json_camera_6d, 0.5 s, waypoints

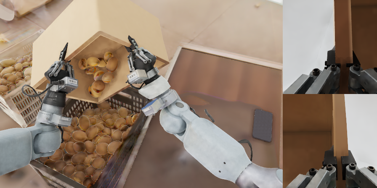R -49 -175 776, -52 -85 -11, 70 -35 -62, 6. L -224 -150 803, 22 -97 6, 69 20 70, 5. Camera 926, 0 -66 -75
{"right": {"position": [-0.049, -0.175, 0.776], "rotation": [-0.493, 0.397, -0.774, 0.699, -0.349, -0.624], "gripper": 0.006}, "left": {"position": [-0.224, -0.150, 0.803], "rotation": [0.689, 0.111, -0.716, 0.691, 0.195, 0.696], "gripper": 0.005}}

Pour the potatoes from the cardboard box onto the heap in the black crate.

{"right": {"position": [-0.044, -0.100, 0.745], "rotation": [-0.547, 0.521, -0.655, 0.699, -0.146, -0.700], "gripper": 0.000}, "left": {"position": [-0.218, -0.095, 0.788], "rotation": [0.653, 0.323, -0.686, 0.701, 0.087, 0.708], "gripper": 0.000}}
